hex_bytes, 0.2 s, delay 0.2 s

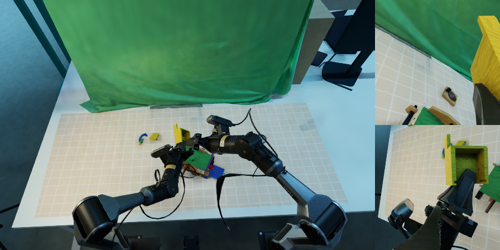R 28 728 408, -62 68 39, 77 62 16, 80. L -39 812 459, 21 23 95, 77 -63 -2, 3. Camera 1027, -2 83 56, 100 2 0

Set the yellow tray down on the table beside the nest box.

8008008008008008003167B388776E7857D679DFFF
